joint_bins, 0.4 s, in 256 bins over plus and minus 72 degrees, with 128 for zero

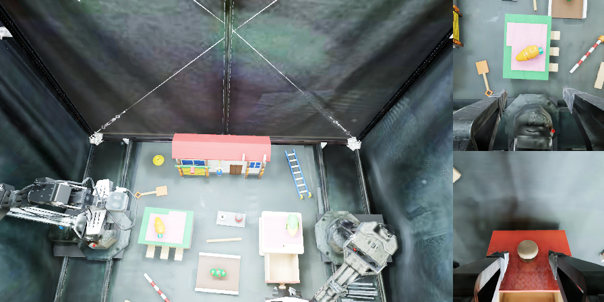R joints 49 14 16 -16 80 -33, -196 -217 77, 44 -1 -90, 2 100 0, 42. L joints -3 -50 20 2 92 -4, 2 306 331, 0 -45 -89, -100 0 0, 64. Camera -216 4 1238, 43 -1 -90, 2 -100 2

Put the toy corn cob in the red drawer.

113 112 126 134 139 109 255 128 128 128 128 128 128 255
